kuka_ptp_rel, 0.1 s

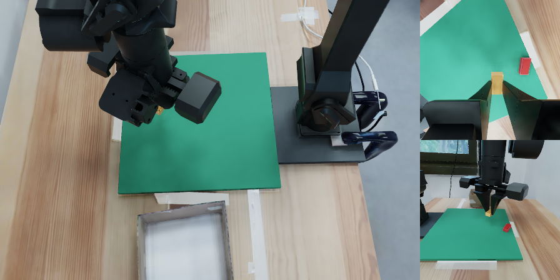R joints -3 91 57 -58 0 -62, 250 -16 57, -3 -1 -100, 86 -52 -2, 12. Camera 178 279 574, 0 -40 -92, -100 2 -1

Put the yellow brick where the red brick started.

PTP_REL {A1 -1.87, A2 1.54, A3 -0.49, A4 1.94, A5 -0.01, A6 -1.62}
GRIP(0.0)
